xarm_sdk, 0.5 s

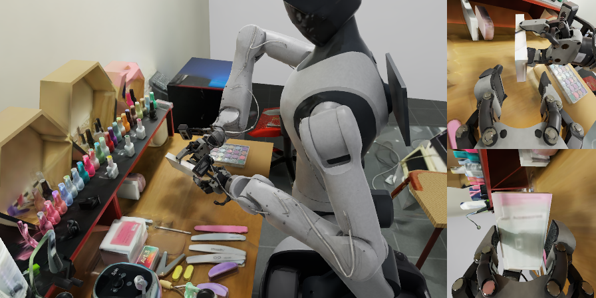R 464 49 131, 62 70 -37, -16 -34 -92, 76. L 369 103 144, 83 -50 -25, -39 -84 38, 54. Camera 88 950 890, 19 -79 -58, -97 -23 0
right.set_servo_cartesian([463.6, 49.0, 130.6, -111.7, -5.6, -39.2])
right.set_gripper_position(533)
left.set_servo_cartesian([369.1, 102.8, 143.8, 123.6, -62.7, 28.2])
left.set_gripper_position(379)

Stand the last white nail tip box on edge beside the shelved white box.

right.set_servo_cartesian([464.2, 48.5, 131.0, -111.7, -5.6, -39.3])
right.set_gripper_position(251)
left.set_servo_cartesian([397.2, 85.7, 134.3, 123.5, -62.5, 27.8])
left.set_gripper_position(0)
